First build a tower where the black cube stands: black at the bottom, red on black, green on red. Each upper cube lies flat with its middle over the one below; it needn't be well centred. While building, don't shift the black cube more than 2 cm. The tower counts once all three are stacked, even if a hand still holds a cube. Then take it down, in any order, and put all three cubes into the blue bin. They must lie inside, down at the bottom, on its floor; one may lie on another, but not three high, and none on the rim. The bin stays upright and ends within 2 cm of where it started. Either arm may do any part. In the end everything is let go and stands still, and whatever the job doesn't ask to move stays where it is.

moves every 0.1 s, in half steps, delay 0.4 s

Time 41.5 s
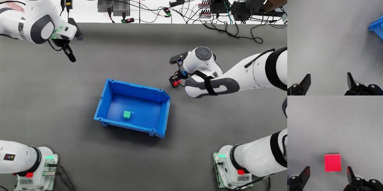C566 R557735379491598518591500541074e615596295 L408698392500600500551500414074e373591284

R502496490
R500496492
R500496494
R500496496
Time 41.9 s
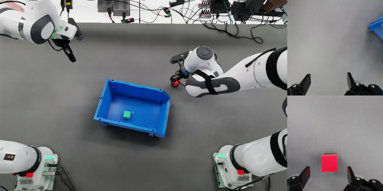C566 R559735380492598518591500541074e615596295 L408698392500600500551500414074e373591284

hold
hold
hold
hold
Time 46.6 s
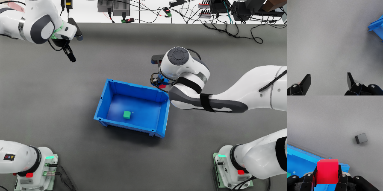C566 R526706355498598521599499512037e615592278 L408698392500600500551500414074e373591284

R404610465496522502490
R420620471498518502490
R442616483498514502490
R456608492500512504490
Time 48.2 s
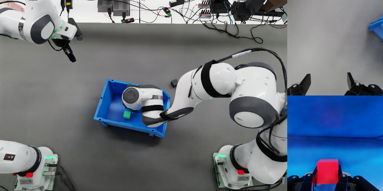C566 R496753341507598520598497480037e583616304 L408698392500600500551500414074e373591284

R486492498500498506490
R486492498500498506490
R490492498
R494492498
R498490500
R500492500
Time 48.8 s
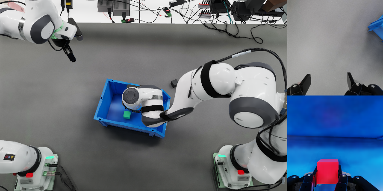C566 R496753341506598520598498480037e583616304 L408698392500600500551500414074e373591284

R502492500
R502492500
R502492500
R502492500
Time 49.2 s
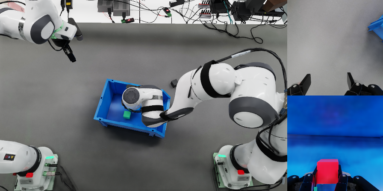C566 R494753341504598520598500481037e583616304 L408698392500600500551500414074e373591284

R502492500
R502492500
R504492500
R504494498
R504496498
R506500496
R506502496
R506502496
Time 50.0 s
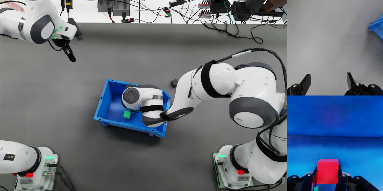C566 R494752341504598520598500481037e583615304 L408698392500600500551500414074e373591284

R508512496
R506524498
R504522498498500500523
R500518502500500500523
R496516504500500500523
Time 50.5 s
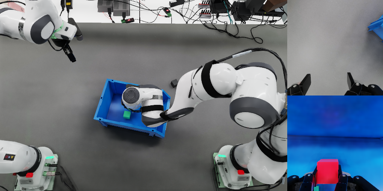C566 R494752341504598521598500481037e583615304 L408698392500600500551500414074e373591284

R496514504500500502515
R496514504
R496514504
R494514504
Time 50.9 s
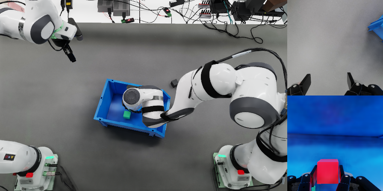C566 R495753340504598520598499481051e583615304 L408698392500600500551500414074e373591284

R494512504
R494510504
R494506504
R494502502
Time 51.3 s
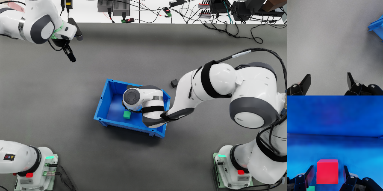C566 R495753340505598520598499482060e583615304 L408698392500600500551500414074e373591284

R494498502
R494470502
R496444502
R500400502500498498500
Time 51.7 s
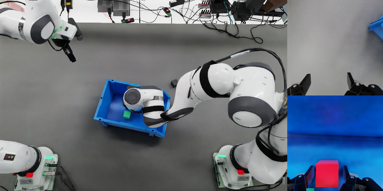C566 R495755341504598520598500482060e583616305 L408698392500600500551500414074e373591284

R510360498496494496500
R530328500494488496500
R546314504492484496500
R572326517490482496515
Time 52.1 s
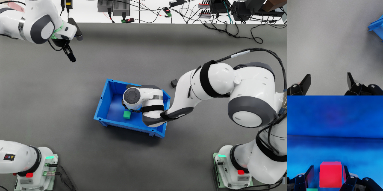C566 R494753342503598521598501481060e584615304 L408698392500600500551500414074e373591284

R592346521488478496515
R616378529486474496513
R630404535486472496500
R646434544484468496500
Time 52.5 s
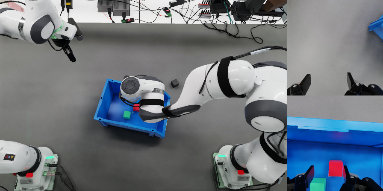C566 R493731345502598521599501486060e591607299 L408698392500600500551500414074e373591284

R654456548484466496500
R657480552484464496500
R659496554484464496500
R655516554484464498500
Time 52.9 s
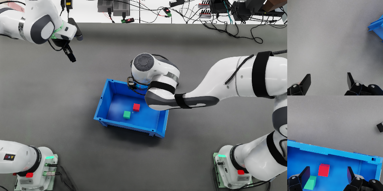C566 R505712353500599516600500499074e603599292 L408698392500600500551500414074e373591284

R651530554484464498500
R637548549486468500500
R624562545486470502500
R600588535488476504500
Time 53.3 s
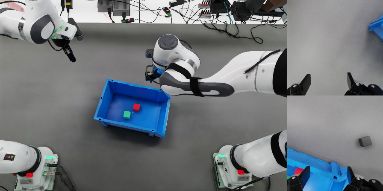C566 R524709364500599511599498514074e611595289 L408698392500600500551500414074e373591284

R580610529488478506500
R552628517488482506500
R534636510490484504500
R518620502492486504500
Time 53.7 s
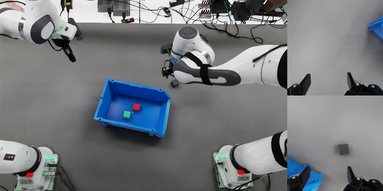C566 R548716377503600505595496532074e615595292 L408698392500600500551500414074e373591284

R510600500494488502500
R506560498496492502500
R504526498498494500500
R504502502
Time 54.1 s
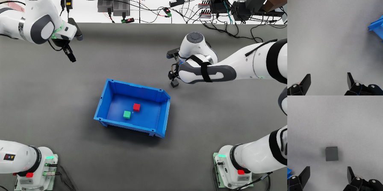C566 R557734381501600501592499539074e615599300 L408698392500600500551500414074e373591284

R504492502
R504492502
R504492500
R504494500
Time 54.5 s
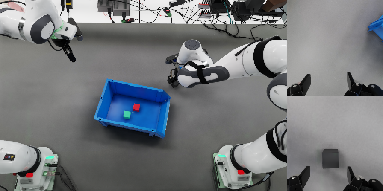C566 R558745380500600499591500541074e613603308 L408698392500600500551500414074e373591284

R506494498
R506494498
R506496496
R504496496
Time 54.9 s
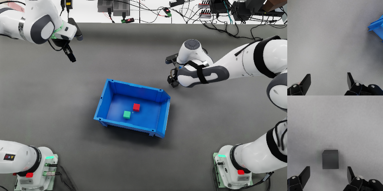C566 R558744381500600500591500542074e613603308 L408698392500600500551500414074e373591284

R504496496
R502496494
R500496496
R500498496
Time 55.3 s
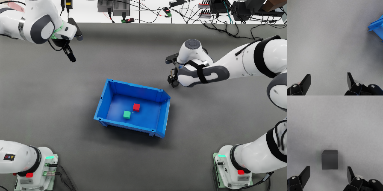C566 R558744381500600500590500543074e613603308 L408698392500600500551500414074e373591284

R498500496
R498502496
R498502496
R498502496
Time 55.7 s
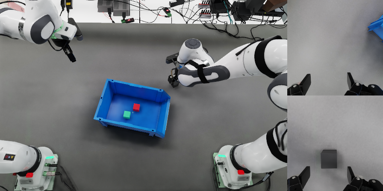C566 R558744381501600500590500543074e613603307 L408698392500600500551500414074e373591284

R500502496
R500502496
hold
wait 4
R494530508
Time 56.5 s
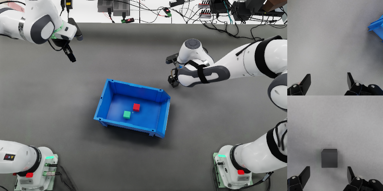C566 R558744380501600499590500543074e613603308 L408698392500600500551500414074e373591284

R492560516
R490582518
R490600522
R494584522
R494560524
R492534524
R490516526
R492512524504500498460
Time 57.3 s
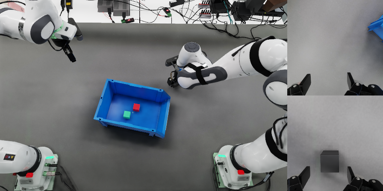C566 R558750380499600499590501543074e612605311 L408698392500600500551500414074e373591284

R492512522504500496460
R494516518504500498460
R494516512502500498460
R494514506500500500461
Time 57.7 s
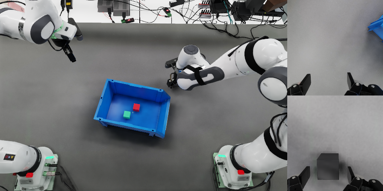C566 R558755380499600498590502543073e611608315 L408698392500600500551500414074e373591284

R498512500500500500463
R500512498498500500463
R502512496498500500463
R502512496
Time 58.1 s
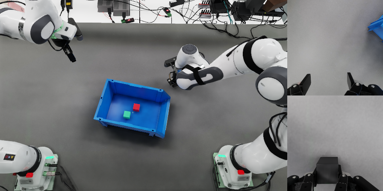C566 R557755383500600500590500543037e610609315 L408698392500600500551500414074e373591284

R502512496
R502512496
R502512496
R502484496
R502454494
R500402492498494500490
R498350486498488500490
R488308470498480500490
R483286452498476502490
R475298430498470502490
R467320414498466502490
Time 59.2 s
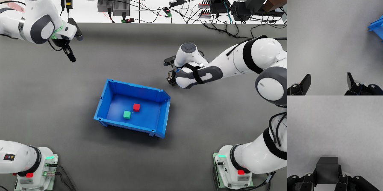C566 R556752385501600500590499544037e611608314 L408698392500600500551500414074e373591284

R453356393496460502490
R441384379496456502490
R427416367494452502490
R419438359494450502490
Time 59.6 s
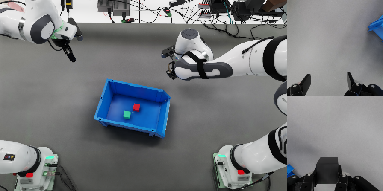C566 R551726382501600501584498554037e613599300 L408698392500600500551500414074e373591284

R418464353494448502490
R418480353496446502490
R424506357496448502490
R429526361496450502490
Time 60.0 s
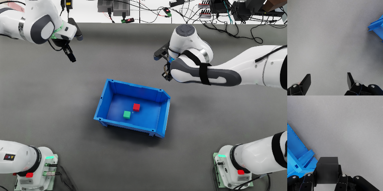C566 R540710369501600501571498570037e614595288 L408698392500600500551500414074e373591284

R439556377496454502490
R443582393496458502490
R455614418496462502490
R465634438498464500490
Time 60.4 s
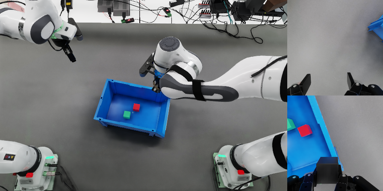C566 R524709350501600501551499586037e612594284 L408698392500600500551500414074e373591284

R478640458498470500490
R486636468496476500490
R494618480498484500490
R500600490498488500490
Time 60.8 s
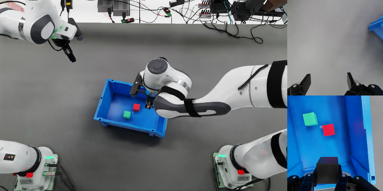C566 R514720334500600501533499594037e607596287 L408698392500600500551500414074e373591284

R504572496500492500490
R504548498
R502526500
R500512502
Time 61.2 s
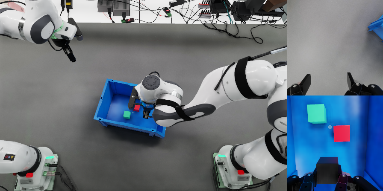C566 R511742330500600499522501598037e600602298 L408698392500600500551500414074e373591284

R500504502
R500500502
R502496502
R502492502
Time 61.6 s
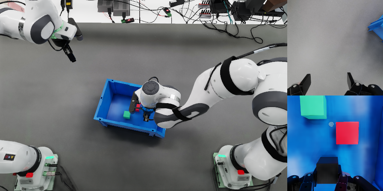C566 R512752329501600498519501598037e595607304 L408698392500600500551500414074e373591284

R502492500
R502492500
R502492500
R502492500
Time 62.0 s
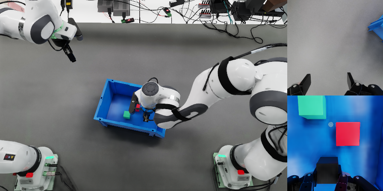C566 R511753329501600499519501598037e594608304 L408698392500600500551500414074e373591284

R502492500
R504492500
R504492500
R504492500
R504492500
R504492500
R504494500
R504494500
R506496498
R506498496
R506500496
R506502496
R504500496
R504512498
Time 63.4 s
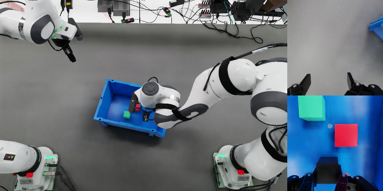C566 R511752330500600500519500598037e595607304 L408698392500600500551500414074e373591284

R502522498
R500520500500500500523
R496518502500500500523
R494516504500502502523
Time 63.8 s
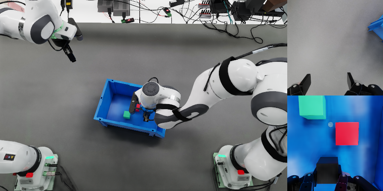C566 R511753329500600500519500598037e595607304 L408698392500600500551500414074e373591284

R492514504500502502515
R492514504
R492514504
R492514504
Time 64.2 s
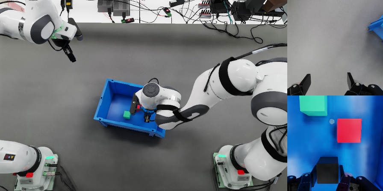C566 R513753329501600500518500598044e595607304 L408698392500600500551500414074e373591284

R492514502
R494512500
R494508500
R494502502
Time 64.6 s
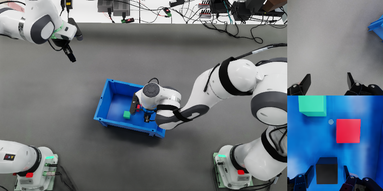C566 R512753329501600500518500598060e595607304 L408698392500600500551500414074e373591284

R494498504
R494470504
R496444504
R500398500
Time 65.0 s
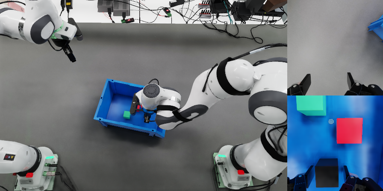C566 R512756329500600500519500598060e594608304 L408698392500600500551500414074e373591284

R506354496
R514316492498498498530
R522296494498498498530
R528306492498498498529
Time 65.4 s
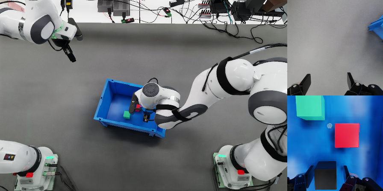C566 R510754330499600500519500598060e595607303 L408698392500600500551500414074e373591284

R530324488498498498515
R528362486
R524392484
R520436486494496498500
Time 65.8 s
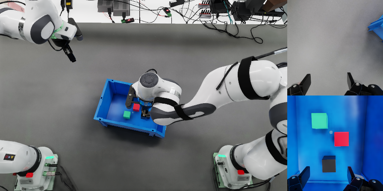C566 R508731331499600500520500598080e602600294 L408698392500600500551500414074e373591284

R516466486494496500500
R514486486492496500500
R514494484492498500500
R514494484492498500500
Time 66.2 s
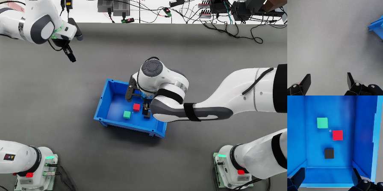C566 R510710331500600503520497598089e609594282 L408698392500600500551500414074e373591284

R512494482492498500500
R512494486494498500500
R510492492
R510492496
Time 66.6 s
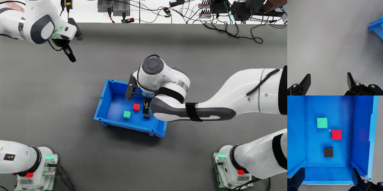C566 R510708331500600503520497598089e610594281 L408698392500600500551500414074e373591284

R508496496
R506498498
R504502498
hold
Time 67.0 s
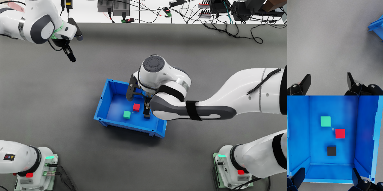C566 R511707330500600499519501598089e610594281 L408698392500600500551500414074e373591284

hold
hold
R496502502
R496502502
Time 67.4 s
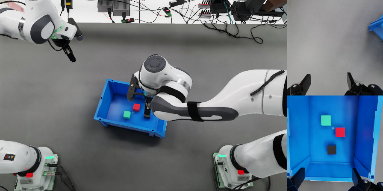C566 R512706329500600500519500598089e611593279 L408698392500600500551500414074e373591284

R496502502
R496502502
R496502502
hold
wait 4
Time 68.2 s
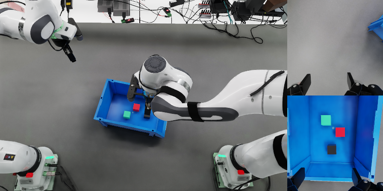C566 R512707329500600500519500598089e611593279 L408698392500600500551500414074e373591284

hold
hold
hold
hold
